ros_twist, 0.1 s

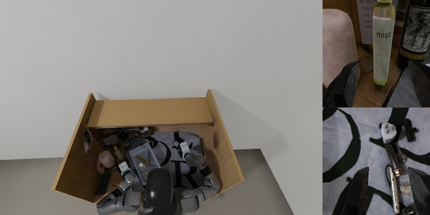R 331 -141 141, 65 23 -72, 37 -93 4, 40. L 260 289 125, 81 56 -15, 57 -82 0, 54. Camera -92 -8 1129, 64 2 -77, 3 -100 0

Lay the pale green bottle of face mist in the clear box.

right_twist: {linear: {x: 0.000, y: 0.000, z: 0.000}, angular: {x: 0.00, y: 0.00, z: 0.00}}
right_gripper: {position: 0.040}
left_twist: {linear: {x: 0.081, y: 0.048, z: -0.019}, angular: {x: 0.00, y: 0.00, z: 0.00}}
left_gripper: {position: 0.054}
